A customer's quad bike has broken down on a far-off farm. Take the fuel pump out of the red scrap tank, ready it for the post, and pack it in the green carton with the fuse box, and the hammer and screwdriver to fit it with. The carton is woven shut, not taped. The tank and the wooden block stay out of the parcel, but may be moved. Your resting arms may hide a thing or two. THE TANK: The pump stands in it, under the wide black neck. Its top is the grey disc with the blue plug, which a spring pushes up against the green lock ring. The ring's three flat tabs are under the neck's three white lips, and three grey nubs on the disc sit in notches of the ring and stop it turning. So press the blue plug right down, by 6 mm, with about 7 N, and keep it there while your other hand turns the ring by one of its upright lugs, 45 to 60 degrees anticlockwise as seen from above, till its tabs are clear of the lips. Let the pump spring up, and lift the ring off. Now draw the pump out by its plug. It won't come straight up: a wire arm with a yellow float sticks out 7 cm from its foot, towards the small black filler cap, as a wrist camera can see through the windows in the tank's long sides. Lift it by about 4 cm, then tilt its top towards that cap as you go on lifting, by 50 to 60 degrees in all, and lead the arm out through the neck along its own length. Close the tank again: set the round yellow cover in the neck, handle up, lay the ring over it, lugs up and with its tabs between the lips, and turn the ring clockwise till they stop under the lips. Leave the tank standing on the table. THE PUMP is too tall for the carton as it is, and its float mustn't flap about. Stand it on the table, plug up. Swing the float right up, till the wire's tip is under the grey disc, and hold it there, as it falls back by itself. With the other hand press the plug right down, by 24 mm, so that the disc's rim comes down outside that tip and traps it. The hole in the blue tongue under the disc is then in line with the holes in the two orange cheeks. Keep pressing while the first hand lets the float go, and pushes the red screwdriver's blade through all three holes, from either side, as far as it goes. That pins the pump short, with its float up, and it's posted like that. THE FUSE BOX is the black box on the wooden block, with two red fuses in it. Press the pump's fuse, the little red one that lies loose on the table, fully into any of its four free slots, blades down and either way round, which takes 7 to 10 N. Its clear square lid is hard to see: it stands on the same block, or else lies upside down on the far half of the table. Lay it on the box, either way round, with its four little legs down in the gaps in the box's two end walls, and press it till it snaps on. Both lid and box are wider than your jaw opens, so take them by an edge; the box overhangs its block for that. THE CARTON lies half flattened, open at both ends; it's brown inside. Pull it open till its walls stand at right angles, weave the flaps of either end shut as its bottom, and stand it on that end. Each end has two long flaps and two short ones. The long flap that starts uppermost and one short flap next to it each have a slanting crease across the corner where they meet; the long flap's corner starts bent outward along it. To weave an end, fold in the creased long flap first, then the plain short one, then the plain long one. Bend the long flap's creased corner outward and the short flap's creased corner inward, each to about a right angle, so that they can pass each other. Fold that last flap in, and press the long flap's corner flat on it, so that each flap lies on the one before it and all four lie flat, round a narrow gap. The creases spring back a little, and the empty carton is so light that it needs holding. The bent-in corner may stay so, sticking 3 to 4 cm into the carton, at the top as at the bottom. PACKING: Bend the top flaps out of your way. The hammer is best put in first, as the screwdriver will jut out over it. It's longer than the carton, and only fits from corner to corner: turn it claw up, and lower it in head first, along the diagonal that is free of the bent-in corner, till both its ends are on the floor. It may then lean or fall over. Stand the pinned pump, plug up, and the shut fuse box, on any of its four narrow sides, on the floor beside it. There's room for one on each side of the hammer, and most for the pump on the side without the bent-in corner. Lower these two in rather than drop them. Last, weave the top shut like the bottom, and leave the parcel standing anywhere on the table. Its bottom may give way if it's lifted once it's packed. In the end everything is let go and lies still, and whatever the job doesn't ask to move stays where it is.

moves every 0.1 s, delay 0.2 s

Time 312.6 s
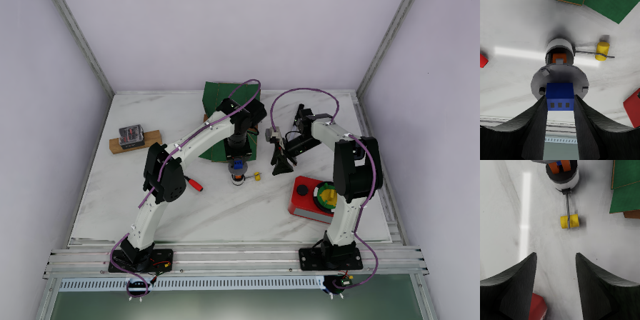C559 R528720372420558484498523597046 L497710373498598521599498515029

R488491499499501512500
R488491499499501512500
R488491499499501512500
R489492499499501511500
R491492499499500509500
R493492500500500507500
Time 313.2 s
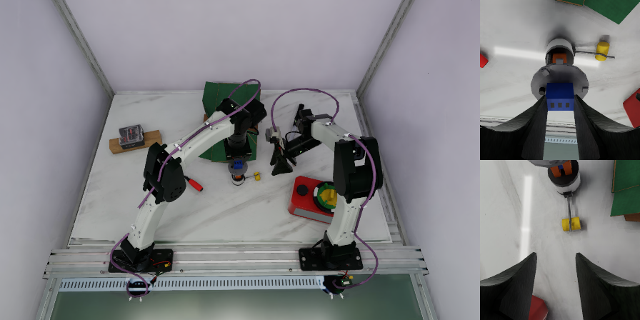C559 R527720371419556484497524597046 L497710373498598521599498515029

R494493500500500506500
R494493500500500506500
R495494500500500506500
R495494500500500505500
